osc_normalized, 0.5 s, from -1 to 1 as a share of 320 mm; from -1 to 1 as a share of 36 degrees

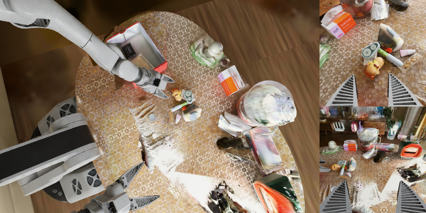R 345 -280 308, 77 -2 -63, -1 -100 2, 119. L 598 40 82, 51 -30 -80, -72 -67 -21, 75. Camera 432 -170 1118, 8 14 -99, 90 -44 1

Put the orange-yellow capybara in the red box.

[0.000, 0.000, 0.000, 0.000, 0.000, 0.000, -0.98, 0.056, -0.020, -0.075, 0.002, 0.002, 0.001, -0.27]
